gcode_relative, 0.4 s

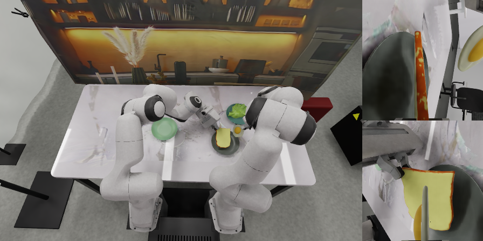R 401 -350 145, -19 76 -62, 15 -60 -78, 4. L 431 -192 83, -67 -64 -38, -26 -28 92, 8. Camera -199 -8 1183, 53 3 -85, 2 -100 -2

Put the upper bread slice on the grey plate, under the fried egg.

T1 G91 G1 X0.0 Y0.0 Z0.0 A0.0 B0.0 C0.0 S1.1
T2 G91 G1 X0.0 Y0.0 Z0.0 A-0.1 B-0.1 C-0.2 S8.6
